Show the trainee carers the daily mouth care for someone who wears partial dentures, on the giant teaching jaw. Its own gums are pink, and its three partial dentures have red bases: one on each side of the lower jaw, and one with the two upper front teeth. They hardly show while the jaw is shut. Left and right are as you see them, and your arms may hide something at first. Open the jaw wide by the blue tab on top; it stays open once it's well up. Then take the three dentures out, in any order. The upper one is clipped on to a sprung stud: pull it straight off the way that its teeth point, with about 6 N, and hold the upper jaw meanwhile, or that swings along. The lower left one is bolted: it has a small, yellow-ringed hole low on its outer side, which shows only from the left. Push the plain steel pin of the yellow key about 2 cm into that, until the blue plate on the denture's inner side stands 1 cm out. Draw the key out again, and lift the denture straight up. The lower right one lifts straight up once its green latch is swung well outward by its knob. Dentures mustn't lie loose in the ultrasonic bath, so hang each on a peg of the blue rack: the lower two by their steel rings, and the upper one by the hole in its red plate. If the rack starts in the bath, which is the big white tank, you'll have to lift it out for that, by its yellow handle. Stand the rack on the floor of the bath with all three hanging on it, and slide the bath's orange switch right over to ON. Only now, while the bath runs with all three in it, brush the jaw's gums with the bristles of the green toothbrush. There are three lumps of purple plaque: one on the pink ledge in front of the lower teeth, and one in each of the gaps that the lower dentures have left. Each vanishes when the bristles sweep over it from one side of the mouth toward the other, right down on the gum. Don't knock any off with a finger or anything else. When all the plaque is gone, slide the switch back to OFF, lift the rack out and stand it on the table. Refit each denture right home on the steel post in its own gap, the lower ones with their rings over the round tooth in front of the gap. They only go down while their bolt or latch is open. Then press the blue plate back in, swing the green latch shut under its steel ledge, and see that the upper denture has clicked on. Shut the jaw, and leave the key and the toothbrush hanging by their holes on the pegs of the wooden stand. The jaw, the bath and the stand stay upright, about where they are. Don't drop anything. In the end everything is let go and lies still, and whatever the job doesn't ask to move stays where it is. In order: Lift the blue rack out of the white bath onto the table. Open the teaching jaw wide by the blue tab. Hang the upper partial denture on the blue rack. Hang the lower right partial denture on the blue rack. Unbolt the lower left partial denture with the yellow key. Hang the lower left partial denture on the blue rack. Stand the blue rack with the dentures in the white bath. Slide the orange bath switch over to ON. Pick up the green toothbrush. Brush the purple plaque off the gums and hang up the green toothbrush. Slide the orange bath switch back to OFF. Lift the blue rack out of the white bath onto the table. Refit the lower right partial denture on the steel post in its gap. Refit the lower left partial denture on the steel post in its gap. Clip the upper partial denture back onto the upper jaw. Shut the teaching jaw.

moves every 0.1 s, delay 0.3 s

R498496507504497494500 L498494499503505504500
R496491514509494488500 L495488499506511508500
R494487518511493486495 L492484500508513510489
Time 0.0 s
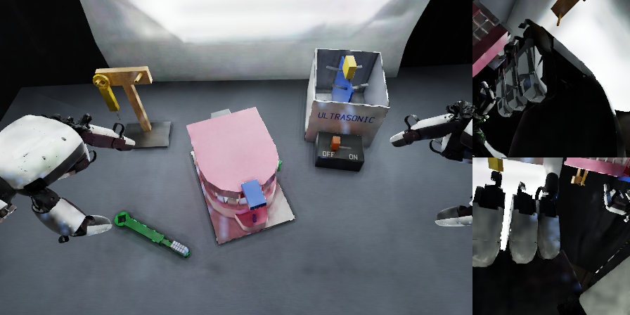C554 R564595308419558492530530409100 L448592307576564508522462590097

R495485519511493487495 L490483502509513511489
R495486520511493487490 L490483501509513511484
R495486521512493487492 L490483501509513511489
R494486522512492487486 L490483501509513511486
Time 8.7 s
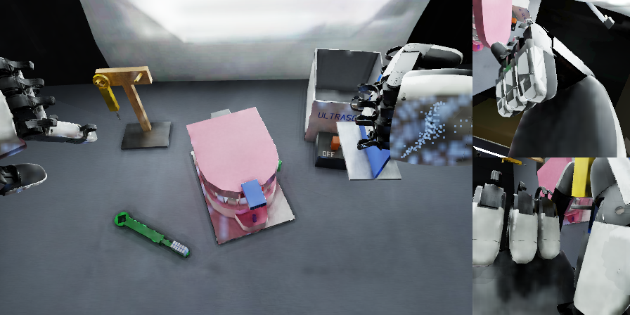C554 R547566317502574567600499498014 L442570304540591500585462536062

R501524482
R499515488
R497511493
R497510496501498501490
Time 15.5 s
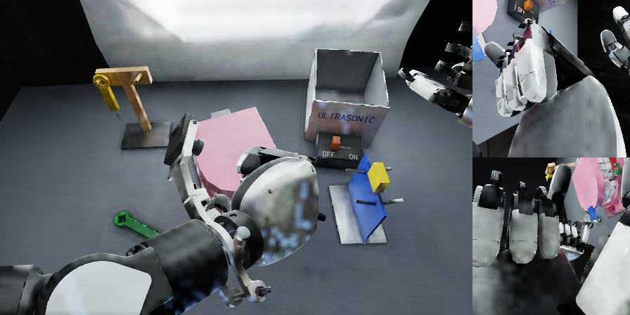C554 R559562318473582550587543477053 L499588298489595529595501531043

L508506499
L506504498
L503502499
hold
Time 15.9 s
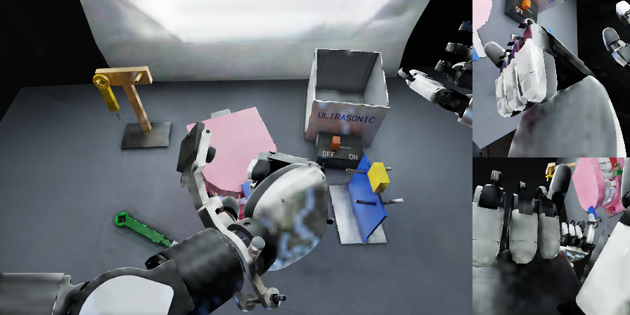C554 R559562318472582550587543477053 L502590298489594532595501532043

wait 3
L500505502501500500500
L500510503
L499511504
L500509504
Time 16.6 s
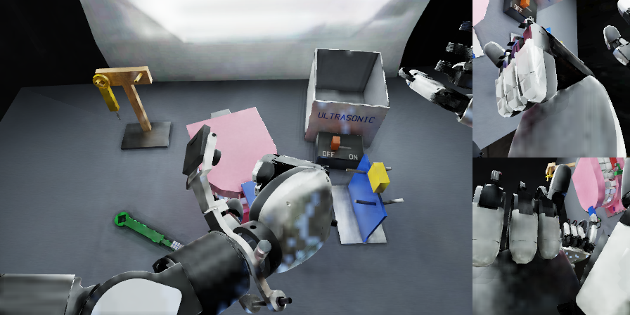C554 R559562318472582550587543477053 L502590298490594532595500531043

L500505502
L500505501
L500506502
L499507503
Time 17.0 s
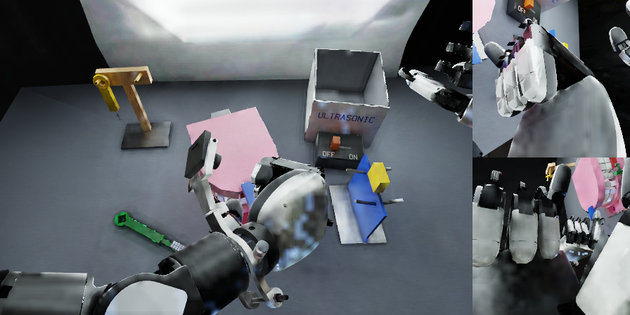C554 R559562318472582550587543477053 L502594300489594532595500532043

L499507503
L499505501501500501460
L500502500501500501460
L501500499500500500476
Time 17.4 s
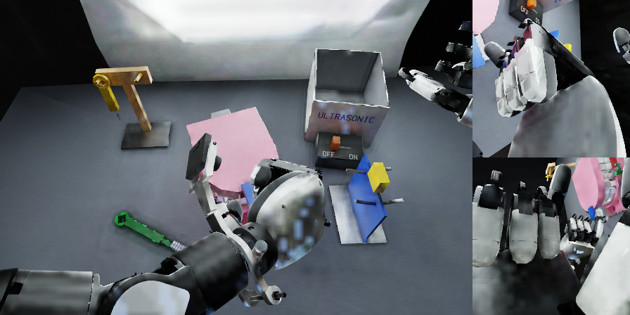C554 R559562318472582550587543477053 L502596301489594532595500532043

L500500500500500500479
L500500500500500500479
L500500500500500500479
hold
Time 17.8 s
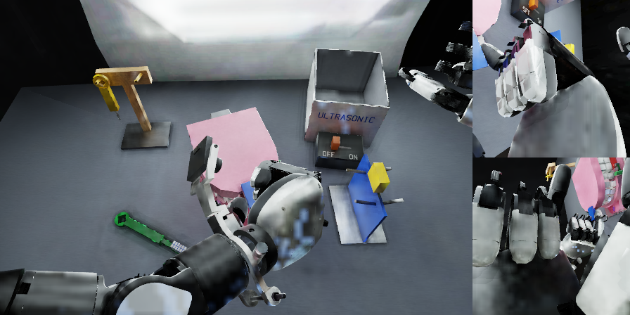C554 R559562318472582550587543477054 L502597301488594533595500532025

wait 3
L499492502499500499490
L498484504498500499490
L496474509497500499490
L495468512498500499490
L493463517498499498490
L492461520498499498490
L490461525498498497490
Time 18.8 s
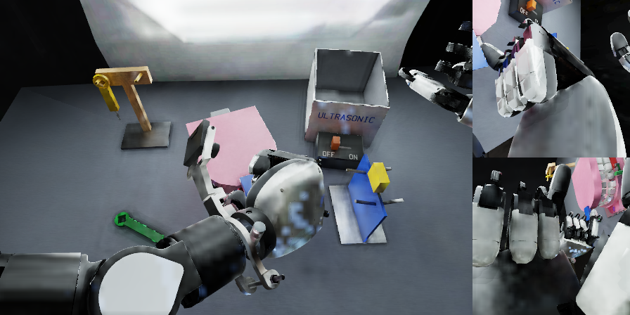C554 R559562318472582550587543477054 L501592302489595528595502531025

L489463527497497497490
L489466530496497496490
L488467532495497496490
L486469537495497496490
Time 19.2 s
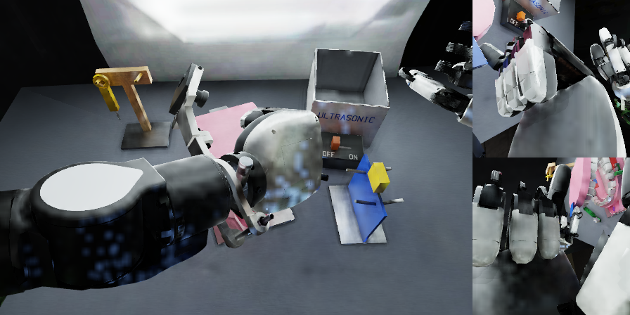C554 R559562318472582550587543477054 L499578309490597523596503529025

L485472540496497495490
L485476542497497496490
L484479544498497497490
L488487532499497498490
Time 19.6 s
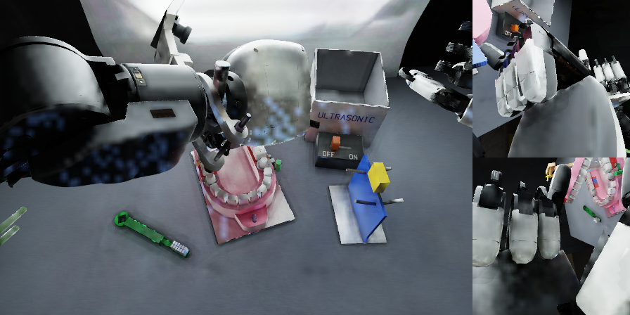C554 R559562318472582550587543477054 L496569317492599515596503529025

L488492531499497499490
L487493534498499500490
L490496527
L490499527498498499490
